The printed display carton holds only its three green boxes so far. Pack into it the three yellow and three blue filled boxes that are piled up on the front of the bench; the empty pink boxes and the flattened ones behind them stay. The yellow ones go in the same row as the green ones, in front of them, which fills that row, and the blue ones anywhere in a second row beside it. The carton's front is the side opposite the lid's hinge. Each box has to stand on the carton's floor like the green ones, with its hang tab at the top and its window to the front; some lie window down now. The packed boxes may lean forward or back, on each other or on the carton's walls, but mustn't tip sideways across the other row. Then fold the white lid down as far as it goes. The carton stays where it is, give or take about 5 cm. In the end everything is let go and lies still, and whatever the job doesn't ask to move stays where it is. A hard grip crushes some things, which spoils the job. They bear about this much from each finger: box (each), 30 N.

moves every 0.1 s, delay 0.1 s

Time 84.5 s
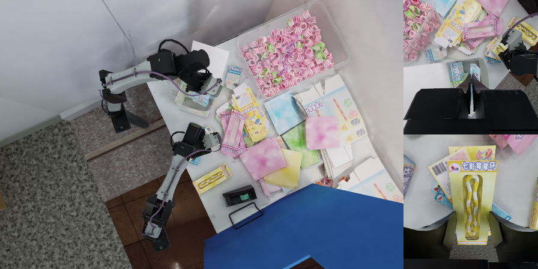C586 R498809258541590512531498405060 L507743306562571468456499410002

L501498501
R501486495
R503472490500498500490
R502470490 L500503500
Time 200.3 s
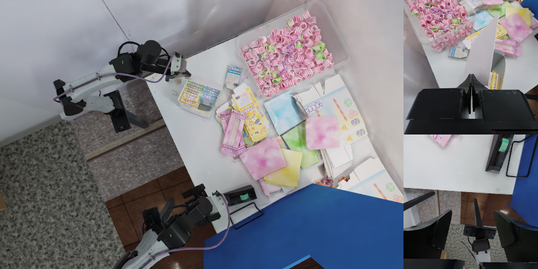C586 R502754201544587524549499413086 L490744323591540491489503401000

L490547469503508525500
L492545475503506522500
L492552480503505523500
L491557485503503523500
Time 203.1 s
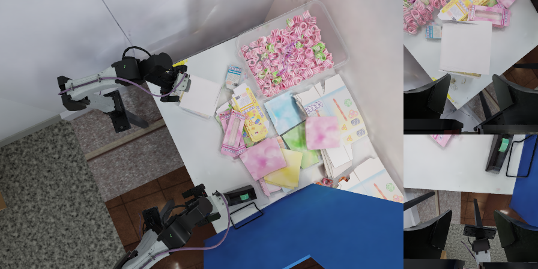C586 R502754201544587524549499413086 L483750310572567482476500403086

hold
hold
hold
hold
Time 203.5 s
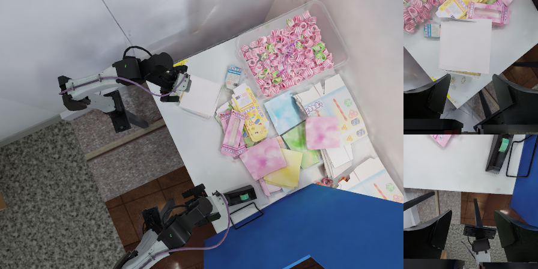C586 R502754201544587524549499413086 L482750310571567481475499403086

hold
L507507499501498499460
L513515498501497498460
L518525496501497498460
L519533494501496499460
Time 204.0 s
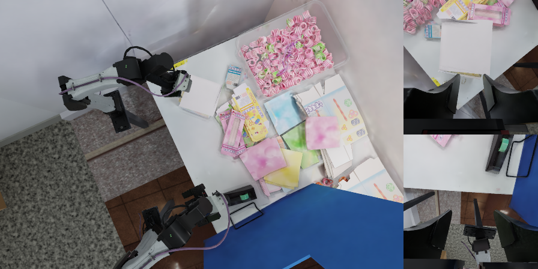C586 R502754201544587524549499413086 L483752310572567481475500403044

L518531494501496498460
L516527497501496497478
L512521500501496496500
L509517501501496496500
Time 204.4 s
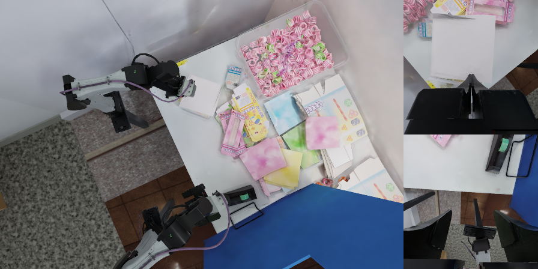C586 R502754201544587524549499413086 L486761308571568482475500403000

L507515500501497496500
L505515499501497496500
L503516498500499498500
L500516497500500499500
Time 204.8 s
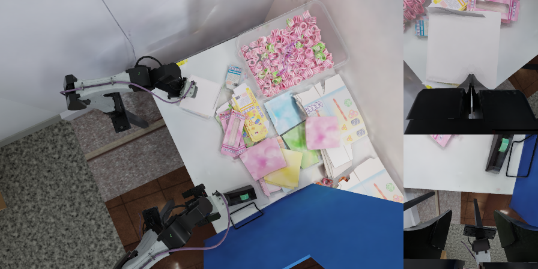C586 R502754201544587524549499413086 L487767308572567482476500403000

L499514497
L497514497
L496514497
L496514496
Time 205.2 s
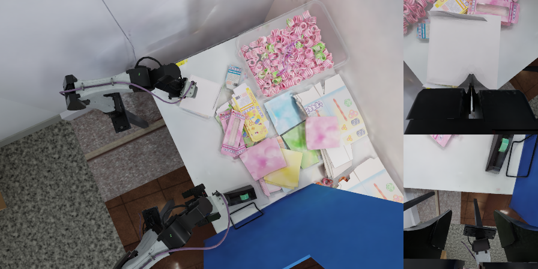C586 R502754201544587524549499413086 L488767308573566482476501403000

L496514496
L496514497499500503500
L495505498499498505500
L494495498499497507500
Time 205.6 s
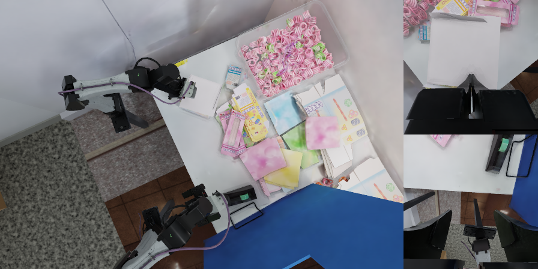C586 R502754201544587524549499413086 L489767308575564483476502403000

L490478499499499507540
L487461501498501505540
L484449506499500501540
L481447508500500499540
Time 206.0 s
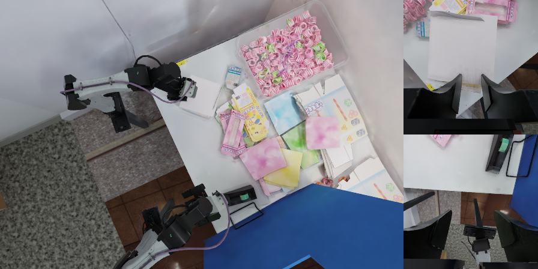C586 R502754201544587524549499413086 L487762308572567482475500403041

L483465508500500500540
L487479504500501501525
L491488500500501501507
L495488500
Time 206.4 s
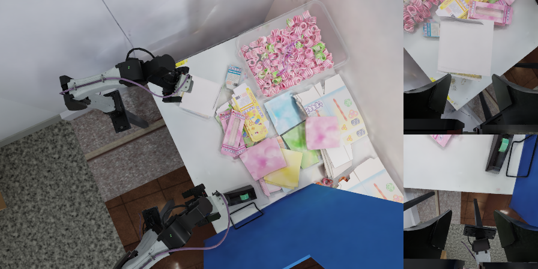C586 R502754201544587524549499413086 L484753310571568482476499403084

L499485501501501497500
L500484502501501496500
L501486502501501496500
L500492501
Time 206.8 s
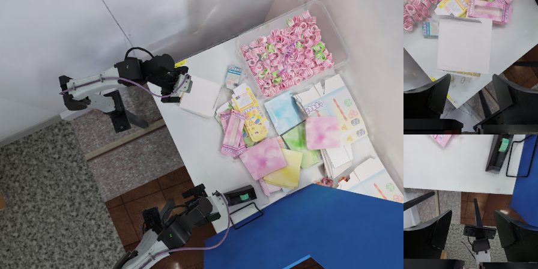C586 R502754201544587524549499413086 L483752310571568481475499403086

L499496500
L499498500
L500498500
L500497500
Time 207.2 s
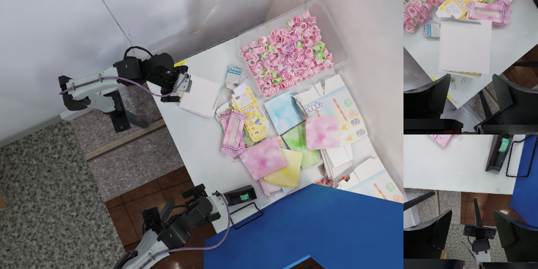C586 R502754201544587524549499413086 L483751310571568481475500403086

L500497500
L500498500
hold
hold
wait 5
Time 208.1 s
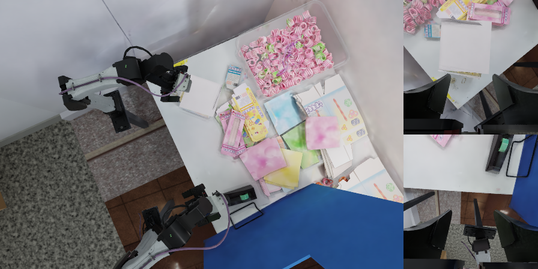C586 R502754201544587524549499413086 L483750310572567481475500403086

hold
hold
hold
hold
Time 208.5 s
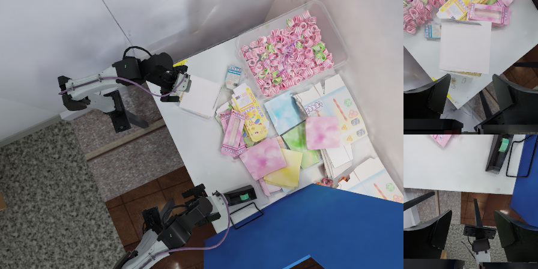C586 R502754201544587524549499413086 L483750310572567481475500403086

hold
hold
hold
hold
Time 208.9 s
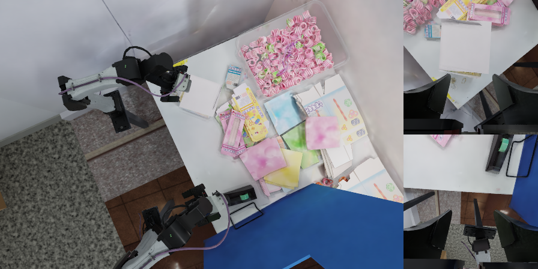C586 R502754201544587524549499413086 L483750310572567481475500403086

done
